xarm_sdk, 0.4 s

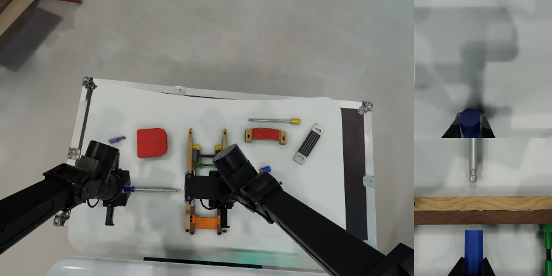R 253 -1 37, -3 45 -89, 100 5 -1, 14. L 242 212 17, 0 -17 -99, 100 4 -1, 14. Camera 226 3 759, 22 1 -98, 7 -100 0
right.set_servo_cartesian([253.4, -1.3, 37.3, -179.4, -27.0, 92.7])
right.set_gripper_position(137)
left.set_servo_cartesian([242.1, 212.1, 16.7, -179.7, 9.6, 92.1])
left.set_gripper_position(138)

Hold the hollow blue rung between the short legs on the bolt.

right.set_servo_cartesian([254.2, 5.0, 32.2, -179.7, -27.1, 92.8])
right.set_gripper_position(0)
left.set_servo_cartesian([243.1, 206.5, 17.5, -179.8, 9.6, 92.5])
left.set_gripper_position(0)
